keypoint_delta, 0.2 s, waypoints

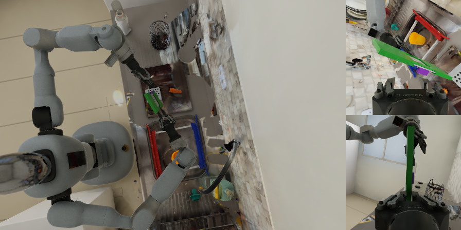R -60 1217 152, -47 7 88, 86 -18 47, 12. L -94 1133 252, 55 62 -56, -55 77 32, 58. Camera 1456, 1 100 9, 100 -1 0

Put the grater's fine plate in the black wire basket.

R506506499506474504486484493 L498500502510486489503488501
